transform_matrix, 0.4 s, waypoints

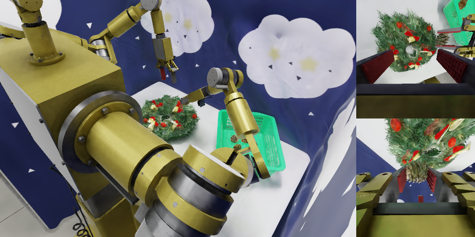R 523 64 180, 13 73 -67, -99 17 0, 35. L 519 170 238, -6 -27 -96, -18 -94 28, 82. Camera -141 -504 813, 56 52 -65, 68 -73 0
right matrix: -0.113 -0.985 0.128 0.523 -0.664 0.170 0.728 0.064 -0.739 -0.003 -0.673 0.180; gripper: 0.035
left matrix: 0.982 -0.178 -0.056 0.519 -0.186 -0.945 -0.270 0.170 -0.005 0.276 -0.961 0.238; gripper: 0.082

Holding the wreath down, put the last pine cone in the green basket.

right matrix: -0.105 -0.985 0.135 0.549 -0.841 0.160 0.517 -0.037 -0.531 -0.059 -0.845 0.178; gripper: 0.025
left matrix: 0.982 -0.182 -0.043 0.519 -0.187 -0.951 -0.245 0.177 0.004 0.249 -0.969 0.239; gripper: 0.083
